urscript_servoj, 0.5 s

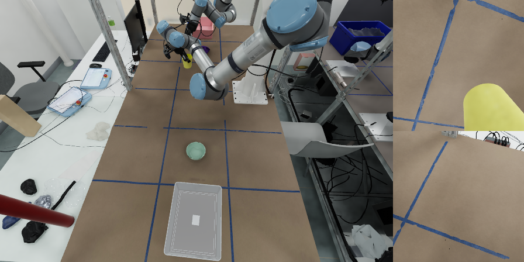R joints 44 -65 119 -89 100 44, 521 -224 281, 41 12 -91, 32 -95 2, 35. L joints -45 -153 -74 -75 -150 -71, 483 -28 260, -44 -25 -86, 33 -94 11, 7. Camera 375 1119 1004, 3 -58 -82, -100 -4 0
servoj([0.7660, -1.1400, 2.0818, -1.5594, 1.7478, 0.7695]) # right
rq_move(154) # right
servoj([-0.7893, -2.6754, -1.2998, -1.3136, -2.6219, -1.2309]) # left
rq_move(235) # left

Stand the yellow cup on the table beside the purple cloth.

servoj([0.6015, -1.0265, 2.1574, -1.5889, 1.6205, 0.9187]) # right
rq_move(152) # right
rq_move(255) # left
